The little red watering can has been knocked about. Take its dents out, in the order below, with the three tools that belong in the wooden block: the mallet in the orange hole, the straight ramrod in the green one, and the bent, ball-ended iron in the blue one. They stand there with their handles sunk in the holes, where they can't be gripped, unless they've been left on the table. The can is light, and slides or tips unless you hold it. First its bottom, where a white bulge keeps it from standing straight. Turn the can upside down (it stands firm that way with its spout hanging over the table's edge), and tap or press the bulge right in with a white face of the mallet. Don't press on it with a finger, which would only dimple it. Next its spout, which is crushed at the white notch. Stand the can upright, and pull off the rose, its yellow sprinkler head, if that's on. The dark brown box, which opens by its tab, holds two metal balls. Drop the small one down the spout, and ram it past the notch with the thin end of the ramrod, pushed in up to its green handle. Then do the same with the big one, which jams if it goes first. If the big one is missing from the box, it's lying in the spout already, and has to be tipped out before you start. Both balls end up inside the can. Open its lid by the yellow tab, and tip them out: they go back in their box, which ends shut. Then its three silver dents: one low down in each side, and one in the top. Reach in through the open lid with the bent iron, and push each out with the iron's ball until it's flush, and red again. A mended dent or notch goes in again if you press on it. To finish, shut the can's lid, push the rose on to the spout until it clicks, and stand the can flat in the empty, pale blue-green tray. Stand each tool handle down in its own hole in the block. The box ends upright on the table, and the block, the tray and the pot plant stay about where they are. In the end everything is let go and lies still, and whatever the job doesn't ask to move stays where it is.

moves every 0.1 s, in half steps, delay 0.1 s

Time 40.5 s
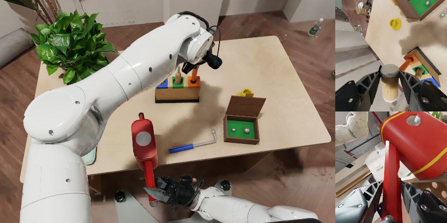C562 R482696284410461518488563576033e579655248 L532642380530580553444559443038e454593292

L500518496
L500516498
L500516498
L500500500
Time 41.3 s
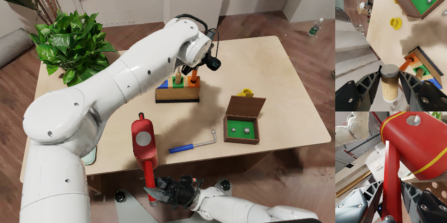C562 R482696284410461518488563576033e579655248 L532643380531579554444561444038e453594292

L498492496
L498480494496500500490
L500480498
L502488502
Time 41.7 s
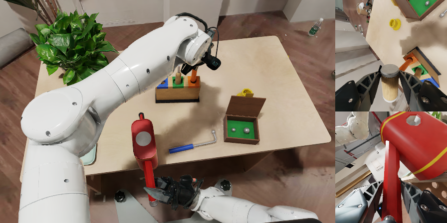C562 R482696284410461518488563576033e579655248 L531642380531579552444560442038e453593292

L504498498
L506500498
L504500498
L504500496
L504500498
hold
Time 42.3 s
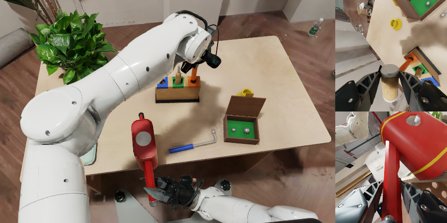C562 R482696284410461518488563576033e579655248 L532641380531579552444560442038e453593292

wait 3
L500506500
L500512500
L500514500
L500516500
L500516502
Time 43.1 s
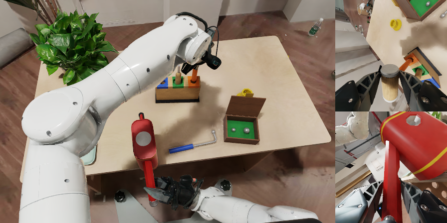C562 R482696284410461518488563576033e579655248 L532642380531579552444560442038e453593292

L500516500
L500516500
L498516500
L498516500
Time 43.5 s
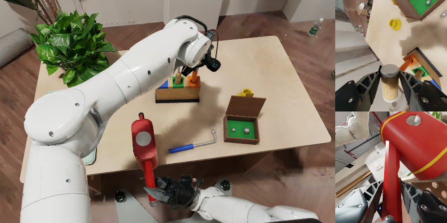C562 R482696284410461518488563576033e579655248 L532645380531579552444560443038e454595292

L498516502
L498516502
L500516500
L500510500
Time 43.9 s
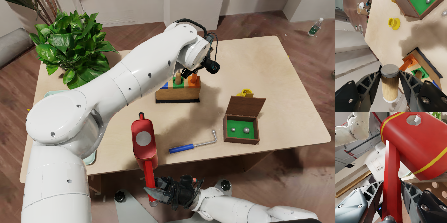C562 R482696284410461518488563576033e579655248 L532647380531579552444560442038e454596292

L498504500
hold
hold
L498528502
L498554502
